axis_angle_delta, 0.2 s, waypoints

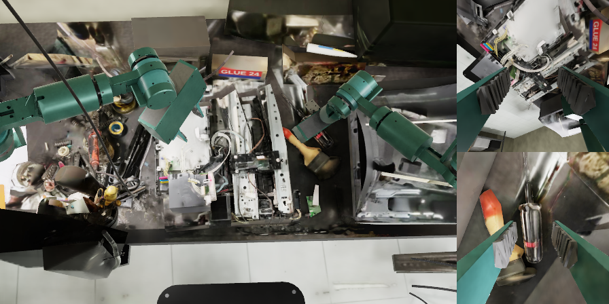R 574 -234 63, 29 -1 -96, 52 -84 17, 44. L 495 87 259, 1 -20 -98, 82 -56 12, 59. Camera 33 14 1331, 34 -1 -94, -3 -100 0

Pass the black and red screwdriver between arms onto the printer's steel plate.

right position: 0.2 0.2 -1.1; rotation: -0.41 0.08 0.91 1.1; gripper: 5.0
left position: -0.4 -0.5 -0.2; rotation: -0.66 0.74 -0.13 0.6; gripper: 6.0
